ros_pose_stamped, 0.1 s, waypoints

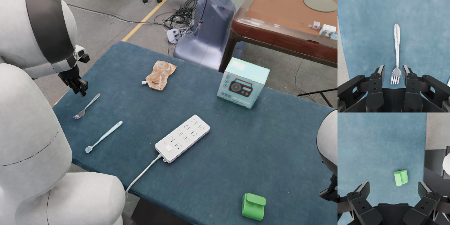R 325 -250 298, -1 -3 -100, -100 -1 1, 85. L 372 623 104, 0 0 -100, 2 -100 0, 32. Camera -3 5 801, 53 26 -81, 46 -89 1
right_pose: {position: {x: 0.3251, y: -0.2498, z: 0.2983}, orientation: {x: 0.710, y: -0.704, z: 0.009, w: 0.013}}
right_gripper: {position: 0.0849}
left_pose: {position: {x: 0.3719, y: 0.6232, z: 0.1041}, orientation: {x: 1.000, y: 0.008, z: 0.001, w: 0.002}}
left_gripper: {position: 0.0322}

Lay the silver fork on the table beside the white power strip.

left_pose: {position: {x: 0.3738, y: 0.6147, z: 0.0610}, orientation: {x: 1.000, y: 0.007, z: 0.000, w: 0.002}}
